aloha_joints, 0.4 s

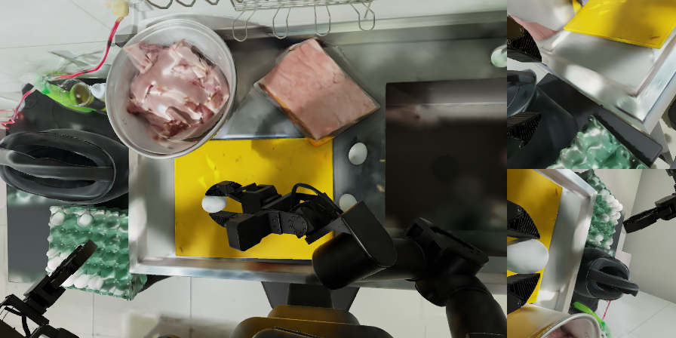R joints -19 -12 62 -140 24 63 55, 219 210 376, 0 85 -53, 97 13 21, 40. L joints 96 33 73 -109 -90 -43 36, 90 563 314, 60 -24 -76, -36 77 -52, 61. Camera 299 7 1081, -1 16 -99, 1 -99 -16
[1.673, 0.577, 1.275, -1.897, -1.563, -0.752, 0.621, 0.58, -0.326, -0.213, 1.079, -2.442, 0.411, 1.092, 0.966, 0.38]

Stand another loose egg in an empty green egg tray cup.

[1.680, 0.571, 1.281, -1.918, -1.596, -0.731, 0.671, 0.59, -0.321, -0.195, 1.099, -2.444, 0.417, 1.091, 0.936, 0.32]
